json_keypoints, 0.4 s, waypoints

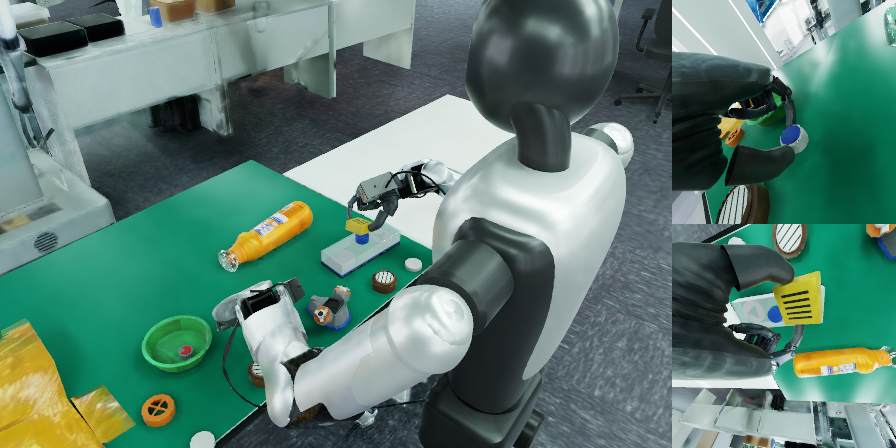R 444 -171 157, -6 57 -82, 99 10 0, 45, tips 47 116 106, 39 148 136, 23 110 67, 1 114 69, -21 114 67. L 475 168 45, 0 1 -100, -98 -21 0, 28, tips 80 -119 98, 68 -127 136, 47 -101 73, 25 -111 71, 5 -114 70. Camera -179 653 886, 53 -62 -58, -76 -65 0
{"right": {"points": [450.3, -238.9, 255.2, 411.4, -174.1, 156.5, 476.0, -167.6, 156.7], "thumb": [47.3, 116.0, 105.9], "index": [38.7, 147.8, 136.0], "middle": [23.2, 110.2, 67.3], "ring": [0.7, 114.0, 68.6], "little": [-20.7, 114.4, 67.3]}, "left": {"points": [475.5, 167.4, 165.1, 451.8, 162.9, 45.2, 498.3, 173.2, 45.0], "thumb": [79.5, -119.1, 98.1], "index": [67.6, -127.1, 135.9], "middle": [46.9, -101.1, 72.5], "ring": [25.4, -110.9, 71.4], "little": [4.5, -114.3, 70.2]}}

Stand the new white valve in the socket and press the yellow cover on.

{"right": {"points": [450.3, -239.0, 255.2, 413.2, -174.0, 156.5, 474.3, -167.9, 156.7], "thumb": [47.1, 115.7, 106.3], "index": [38.7, 147.5, 135.9]}, "left": {"points": [476.4, 169.7, 206.5, 454.7, 165.4, 86.5, 497.9, 175.1, 86.5]}}
